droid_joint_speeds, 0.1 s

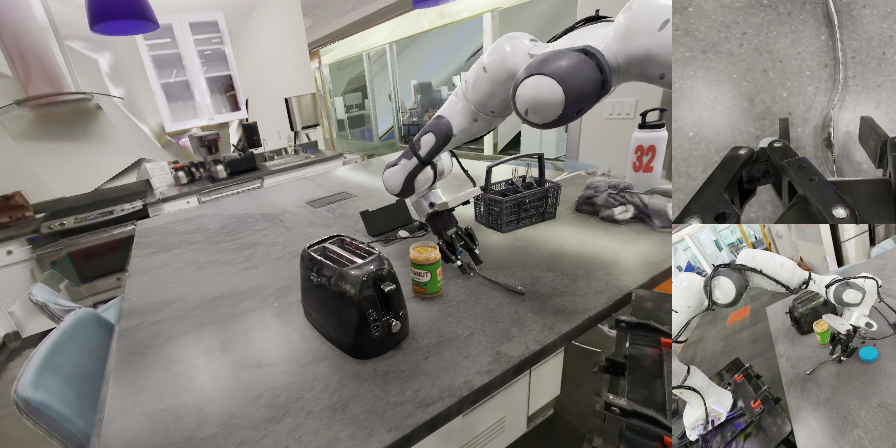R joints -11 61 -17 -70 9 91 -14, 513 -229 23, -61 17 -77, 26 97 0, 55. Camera 238 582 502, 62 -70 -36, -78 -61 -15

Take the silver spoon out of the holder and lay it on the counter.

[0.04, -0.43, -0.03, -0.16, -0.10, -0.25, 0.00, 0.37]
